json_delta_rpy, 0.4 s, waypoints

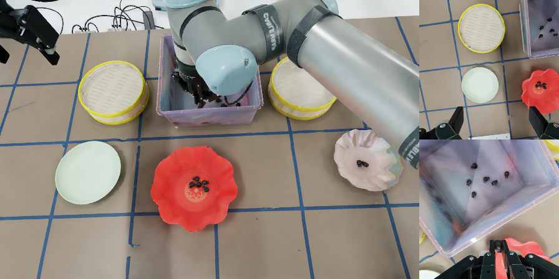R 554 22 215, 0 0 -100, -50 -87 0, 14. L 517 304 428, 0 0 -100, -12 -99 0, 89. Camera 187 -18 791, 41 3 -91, -3 -100 -5

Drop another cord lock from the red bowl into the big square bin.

{"right": {"position": {"x": 12.7, "y": -2.3, "z": 9.0}, "rotation": {"roll": 0.0, "pitch": 0.1, "yaw": 0.0}, "grip": 0.00}, "left": {"position": {"x": 0.0, "y": 0.0, "z": -0.1}, "rotation": {"roll": 0.0, "pitch": -0.1, "yaw": 0.1}}}
